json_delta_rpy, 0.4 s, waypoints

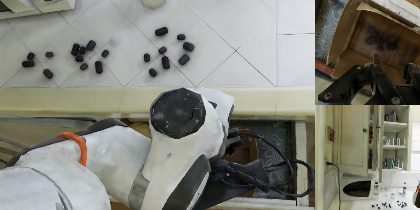R 336 -276 -69, 0 0 -100, 2 100 0, 33. Camera 174 -311 711, 38 11 -92, -35 -90 -26

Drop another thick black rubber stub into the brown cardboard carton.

{"arm": {"position": {"x": 32.8, "y": -4.4, "z": 115.6}, "rotation": {"roll": 0.2, "pitch": 0.3, "yaw": -20.2}, "grip": 0.37}}
